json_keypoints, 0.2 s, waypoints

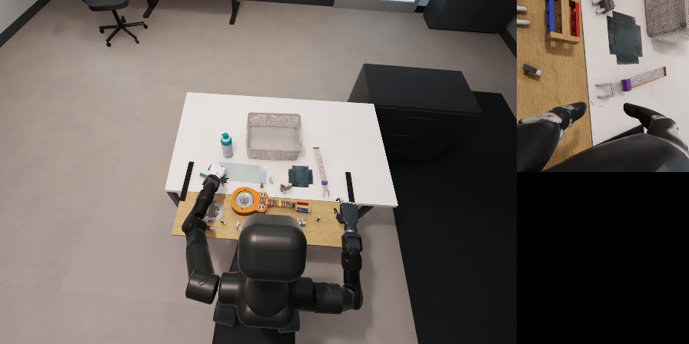R 428 -323 177, 62 33 -71, 77 -7 64, 35, tips -17 92 168, -16 149 178, -33 104 137, -39 104 115, -53 104 115. L 619 303 28, 0 11 -99, 93 -37 -4, 28, tips 42 108 148, 41 163 146, 50 116 106, 63 116 91, 86 113 82. Camera -88 29 1286, 52 3 -86, 8 -100 2
{"right": {"points": [354.2, -363.2, 262.7, 407.3, -321.3, 159.8, 449.5, -325.0, 194.7], "thumb": [-16.7, 91.7, 167.9], "index": [-15.9, 149.1, 178.0], "middle": [-33.4, 104.4, 136.7], "ring": [-38.9, 104.2, 115.3], "little": [-53.5, 103.9, 114.7]}, "left": {"points": [619.1, 289.9, 147.0, 640.8, 294.0, 26.7, 596.7, 311.4, 28.7], "thumb": [41.7, 108.1, 147.7], "index": [41.5, 162.6, 145.6], "middle": [49.9, 116.3, 106.3], "ring": [62.6, 115.7, 91.1], "little": [85.6, 113.3, 82.0]}}

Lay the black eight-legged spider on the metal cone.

{"right": {"points": [354.2, -363.2, 262.7, 405.1, -321.2, 158.0, 451.7, -325.1, 196.6], "thumb": [-16.7, 92.1, 167.8], "index": [-15.9, 148.2, 177.9]}, "left": {"points": [618.5, 290.8, 138.0, 642.3, 293.5, 17.5, 593.3, 313.0, 19.8], "thumb": [41.7, 108.3, 147.6], "index": [41.5, 162.3, 145.5]}}
